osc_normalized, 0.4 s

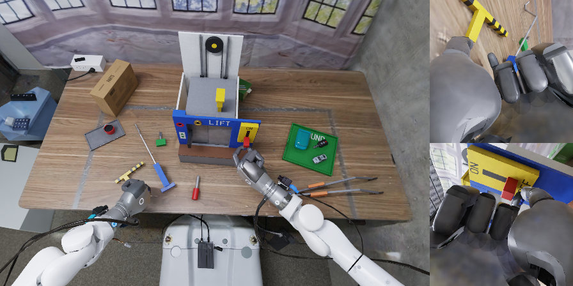R 489 -104 167, 100 -3 -9, -7 -88 -47, 0, tips -44 -157 231, -42 -162 230, -21 -141 139, -5 -146 136, 10 -156 126. L 366 291 55, 60 50 -63, 65 -76 1, 32, tips -47 142 228, -47 184 227, -19 147 133, 2 149 132, 19 156 121. Camera 150 12 880, 44 -1 -90, 1 -100 2

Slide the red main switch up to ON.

[-0.003, -0.001, 0.193, 0.000, 0.000, 0.000, 1.00, 0.000, 0.000, 0.000, 0.000, 0.000, 0.000, 0.000, 0.000, 0.000, 0.000, 0.000, 0.000, 0.000, 0.000, 0.000, 0.000, 0.000, 0.000, 0.000, 0.000, 0.000, 0.29, 0.000, 0.000, 0.000, 0.000, 0.000, 0.000, 0.000, 0.000, 0.000, 0.000, 0.000, 0.000, 0.000, 0.000, 0.000]
